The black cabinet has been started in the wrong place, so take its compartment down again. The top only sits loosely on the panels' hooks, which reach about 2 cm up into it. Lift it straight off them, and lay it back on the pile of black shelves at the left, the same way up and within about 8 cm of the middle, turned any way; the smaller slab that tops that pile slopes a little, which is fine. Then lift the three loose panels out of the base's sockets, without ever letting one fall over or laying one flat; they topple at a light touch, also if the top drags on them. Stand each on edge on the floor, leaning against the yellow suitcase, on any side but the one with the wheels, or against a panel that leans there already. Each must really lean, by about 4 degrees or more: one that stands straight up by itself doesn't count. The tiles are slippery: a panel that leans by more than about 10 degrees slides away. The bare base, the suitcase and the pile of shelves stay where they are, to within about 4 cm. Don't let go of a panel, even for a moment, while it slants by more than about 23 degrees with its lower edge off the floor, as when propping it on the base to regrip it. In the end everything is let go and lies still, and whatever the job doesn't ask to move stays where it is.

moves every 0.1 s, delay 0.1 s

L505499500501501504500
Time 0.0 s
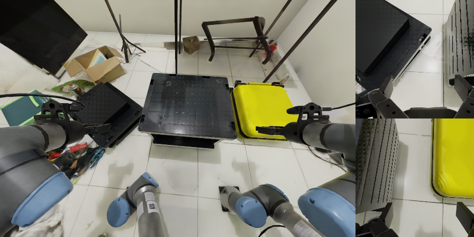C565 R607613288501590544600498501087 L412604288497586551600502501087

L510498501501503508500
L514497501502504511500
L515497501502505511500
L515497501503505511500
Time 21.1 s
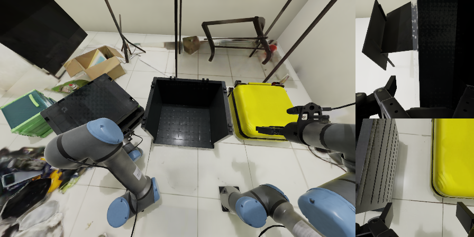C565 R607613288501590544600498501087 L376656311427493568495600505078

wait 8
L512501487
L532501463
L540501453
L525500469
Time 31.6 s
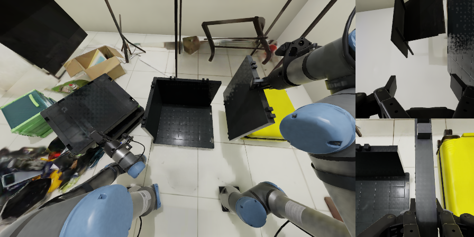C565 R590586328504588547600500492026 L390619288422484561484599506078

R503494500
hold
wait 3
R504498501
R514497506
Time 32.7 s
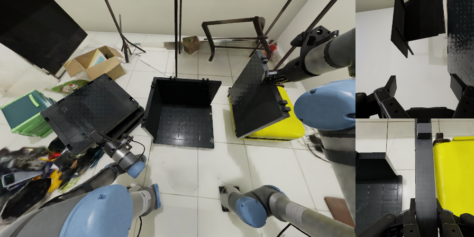C565 R606582334506589545600498491026 L390619288422484561484599506078

R596493522497500498490
R611494517
R623495509499500498490
R633498498
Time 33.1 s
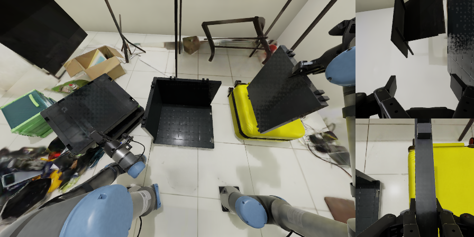C565 R645580341507590543600496491026 L390619288422484561484599506078

R638501486
R639503474500501499490
R636504462501501498490
R628506452502501497490
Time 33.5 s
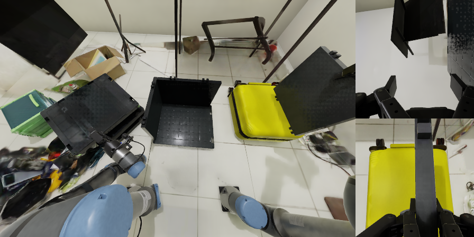C565 R696580334509590543599494490026 L390619288422484561484599506078

R616507446502500497490
R599507445502500497490
R580507449
R559506459501500498490
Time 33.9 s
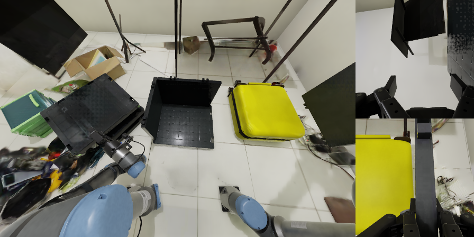C565 R735582314513588545599491490026 L390619288422484561484599506078

R536504474
R515502489
R503500498
hold
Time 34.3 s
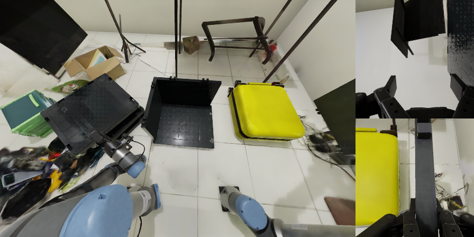C565 R744583308514588545599490490026 L390619288422484561484599506078

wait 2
R501510508
R503536527
R503570551500498500490
R498596565500497500490
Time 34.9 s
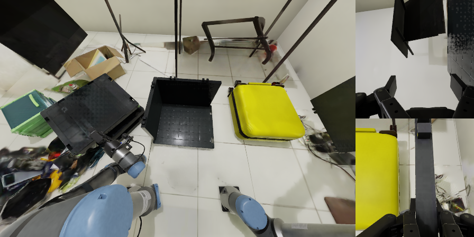C565 R744594316514588546599490490026 L390619288422484561484599506078

R490604564500496500490
R485594552
R486565533
R493531515
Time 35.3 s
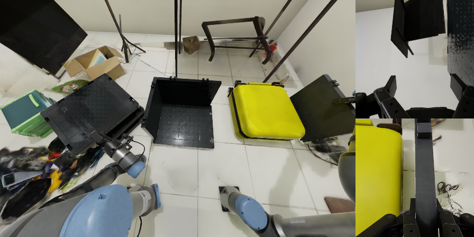C565 R740628336512588546599490494026 L390619288422484561484599506078

R498508503
hold
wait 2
R493509500
R478526501
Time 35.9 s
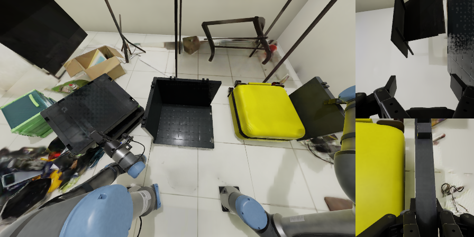C565 R739631337512588546599490494026 L390619288422484561484599506078

R470532500
R480519500
R494503500
R500498500
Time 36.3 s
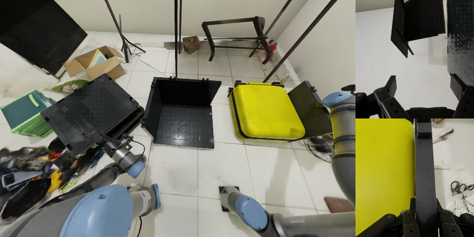C565 R732639337512588546599490494026 L390619288422484561484599506078

hold
hold
hold
hold
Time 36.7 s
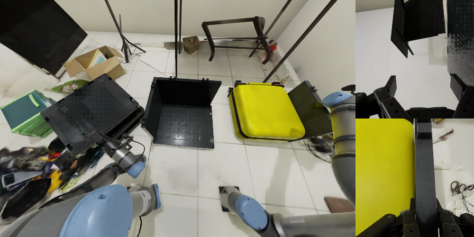C565 R732639337512588546599490494026 L390619288422484561484599506078

R500499500500500500540
R500499500500500500540
R500500500500500500540
R500501500500500500536
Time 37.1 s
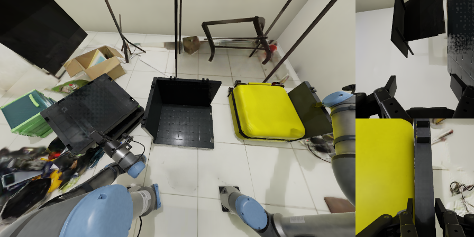C565 R732639337512588546599490494046 L390619288422484561484599506078

R500501500500500500524
R500501500500500500511
hold
hold
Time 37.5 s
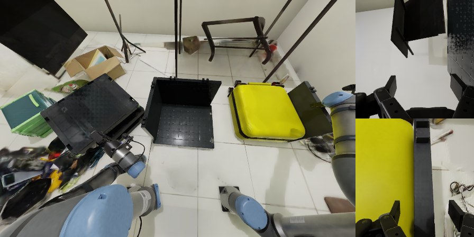C565 R732639337512588546599490494070 L390619288422484561484599506078

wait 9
R499484502
R497448503
R492415502
R491419498
R494457498
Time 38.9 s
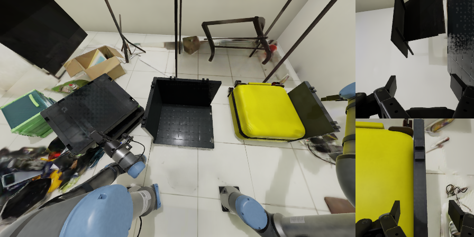C565 R729616338512588546599490494070 L390619288422484561484599506078

R498488499
hold
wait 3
R493499507500498500500
R472499526500492501500
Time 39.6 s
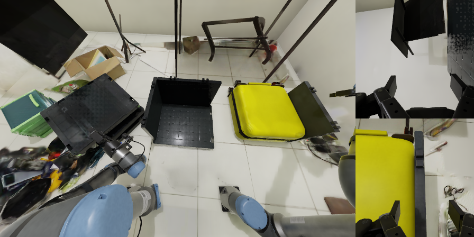C565 R729613338512588546599490494070 L390619288422484561484599506078

R439500554499484501500
R403502578498475502500
R369503592498468502500
R408502561499478501500
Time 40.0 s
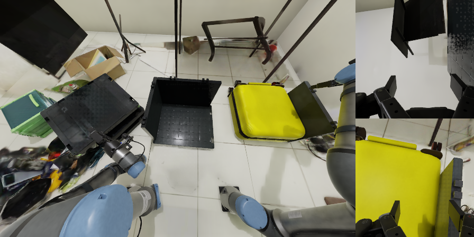C565 R697613362497589546597492522070 L390619288422484561484599506078

R389503560499476501500
R356502563498469501500
R371502554498472502500
R364502541498472502500
